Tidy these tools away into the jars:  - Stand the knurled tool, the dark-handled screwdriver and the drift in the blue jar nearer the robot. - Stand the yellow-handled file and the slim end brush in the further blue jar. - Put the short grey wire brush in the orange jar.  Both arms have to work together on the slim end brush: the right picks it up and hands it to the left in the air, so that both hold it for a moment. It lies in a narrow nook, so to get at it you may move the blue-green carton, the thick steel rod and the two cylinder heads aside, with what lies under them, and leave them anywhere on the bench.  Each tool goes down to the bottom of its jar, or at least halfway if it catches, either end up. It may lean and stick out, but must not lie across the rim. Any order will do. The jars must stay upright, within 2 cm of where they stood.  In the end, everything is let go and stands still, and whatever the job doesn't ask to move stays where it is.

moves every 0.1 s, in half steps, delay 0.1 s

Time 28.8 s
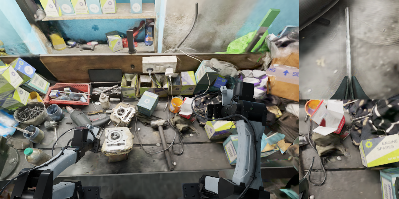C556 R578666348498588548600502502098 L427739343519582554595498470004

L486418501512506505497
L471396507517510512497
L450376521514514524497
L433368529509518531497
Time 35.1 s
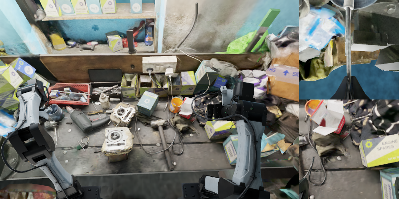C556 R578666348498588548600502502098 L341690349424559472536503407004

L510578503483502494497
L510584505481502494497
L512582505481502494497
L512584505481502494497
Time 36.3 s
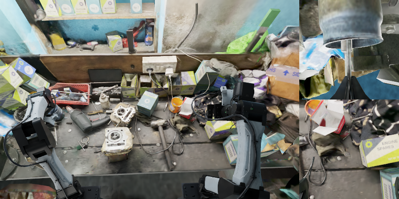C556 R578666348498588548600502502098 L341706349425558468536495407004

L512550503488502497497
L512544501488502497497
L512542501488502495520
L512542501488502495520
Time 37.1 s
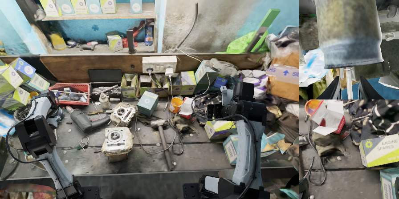C556 R578666348498588548600502502098 L342713350426558466535490407022

hold
hold
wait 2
L520488518506500501500
L539478534510498501500
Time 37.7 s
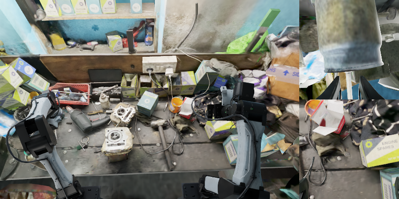C556 R578666348498588548600502502098 L342713350426558466535490407022

L551460536522488498500
L550448525533476495500
L530446501543466492500
L515450490547460491500
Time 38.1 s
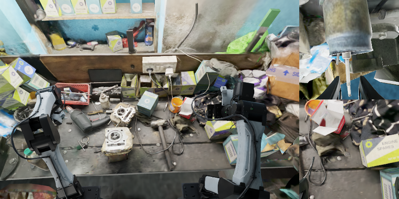C556 R578666348498588548600502502098 L350706353428560465539494408022

L507460477545458489514
L501458472548458487514
L494462463546456487506
L494458461546456487500
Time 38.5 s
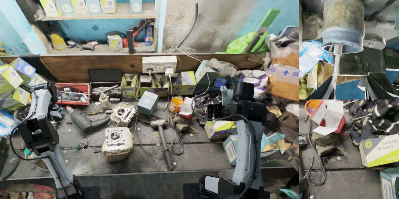C556 R578666348498588548600502502098 L352704351436568463553504415035

L496462463544458487500
L498470464544458487500
L496474463542458486500
L496474461542458484500
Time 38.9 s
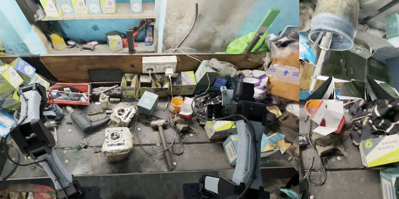C556 R578666348498588548600502502098 L350702344450578463572514432035

L496478461540458484500
L496480461540458484500
L498482464540458486500
L498484464540458486500
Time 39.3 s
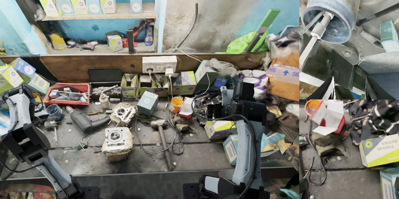C556 R578666348498588548600502502098 L347701339463587467585518451035

L498486464540458486500
L498488466540458484500
L500490466540458484500
L499492470540458486500
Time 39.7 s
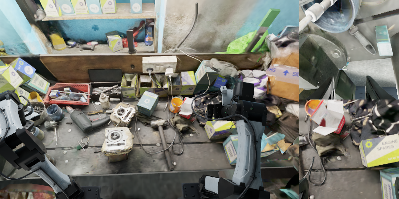C556 R578666348498588548600502502098 L345701333473592472594518471035

L501492470540458486500
L501494472538458486500
L501496472538456486500
L501500474538456486500
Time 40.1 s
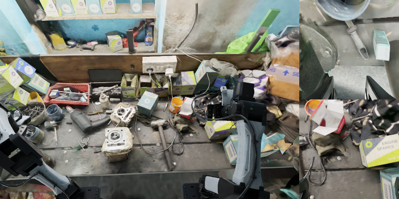C556 R578666348498588548600502502098 L343703326485597482599515498035

L503506476538456486500
L503510476538456486500
L504520478534456485500
L506530479532456485500
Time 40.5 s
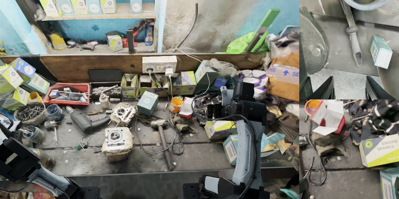C556 R578666348498588548600502502098 L341707322493599492598508519035

L510538483526460485500
L513536487522466486500
L511530493519472490500
L511522495517478492500
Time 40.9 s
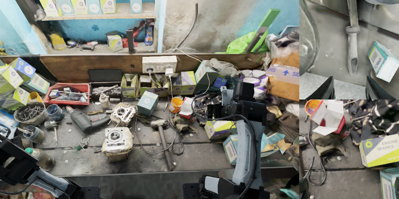C556 R578666348498588548600502502098 L341717317502600500591498541035

L506516497515484496500
L504512498512488497500
L504508500512492499500
L502506500510494499500
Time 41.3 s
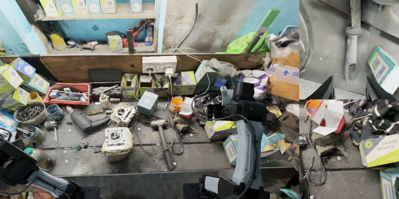C556 R578666348498588548600502502098 L342722317504600503588495547035

L502506498510494499500
L500506498510494499500
L502508498510494499500
L502504500510494499500
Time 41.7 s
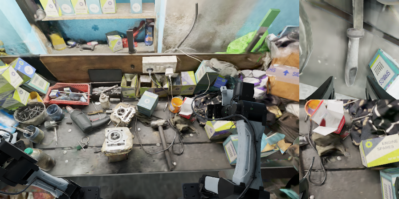C556 R578666348498588548600502502098 L341725316503600504587495549035

L504498500508496497500
L502494500508496499500
L502492500508496499500
L502492500508496499500
L502492500508496499500
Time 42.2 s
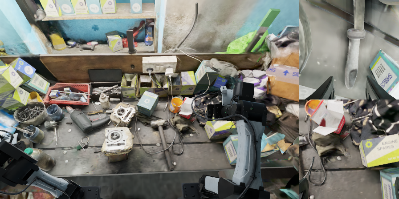C556 R578666348498588548600502502098 L341726316504600505587495550035

L502492500508498499500
L500492502506498501500
L500490502
L500492502
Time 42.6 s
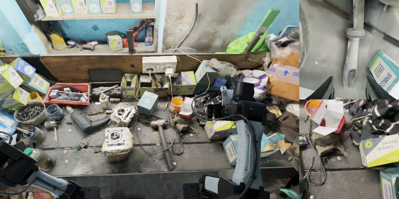C556 R578666348498588548600502502098 L342726316505600507586492551035

L500492502
L498498500
hold
hold
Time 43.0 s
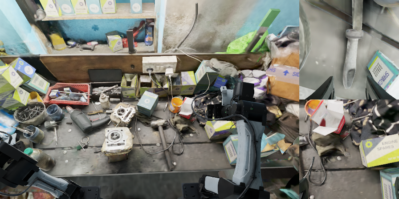C556 R578666348498588548600502502098 L342725316504600508586492551035

L504518500500498498500
L508534501502496496500
L510540497503494494500
L509536495501494492500
L507538495501496492500
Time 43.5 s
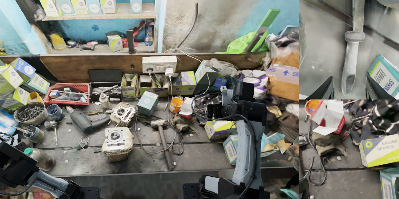C556 R578666348498588548600502502098 L342729316504599510585491552035

L509540495499498494500
L511542495499500494500
L513540495497500492500
L511538495497500492500
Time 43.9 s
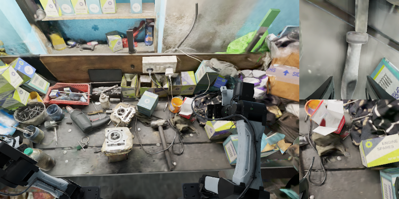C556 R578666348498588548600502502098 L343732316503599512584491553035

L511538495497500494500
L511538495497500492500
L511538493495500491500
L509538495497500492500
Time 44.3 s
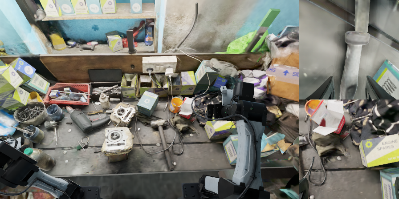C556 R578666348498588548600502502098 L343735316503599512584491553035

L511534493497500492500
L511528495495500491500
L509524495497500494500
L506522497497500494500
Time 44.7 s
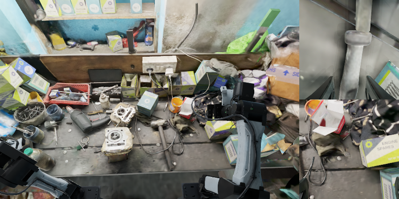C556 R578666348498588548600502502098 L344736315503599512584491553035

L506522497497500494500
L506520497497500494500
L506518497497500494500
L504512498
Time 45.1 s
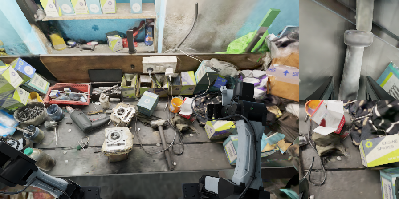C556 R578666348498588548600502502098 L344738315505599511584490553035

L502506500
hold
hold
L500504500500500500490
L500504500500500500490
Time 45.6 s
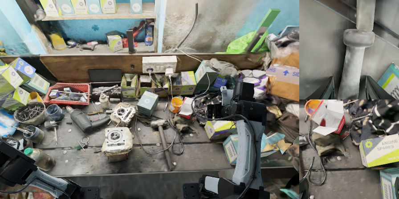C556 R578666348498588548600502502098 L344739315506599511584489553033

L500504500498500498469
L502504500498500498474
L500502500500502500482
L500502500500502500482
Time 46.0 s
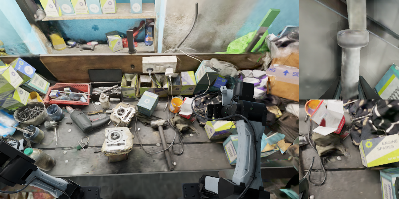C556 R578666348498588548600502502098 L344739315506599511584489554019

L502502500500502500482
L488476501500500504490
L476450501499498508490
L469420509497496508490
L462398516495494510490
L468382521493496507490
